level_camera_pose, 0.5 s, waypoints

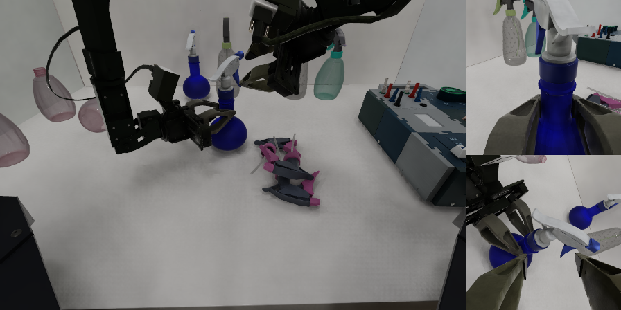R 27 126 418, -61 52 60, 21 -62 76, 48. L -16 228 454, 83 5 55, 55 -1 -83, 27. Camera 310, -1 60 80, 100 1 0
R507532354439552560521438576048 L496557364583505555555499417027

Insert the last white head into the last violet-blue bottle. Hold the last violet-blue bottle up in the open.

R502526358462582543468445577045 L496557364583505555555499417000
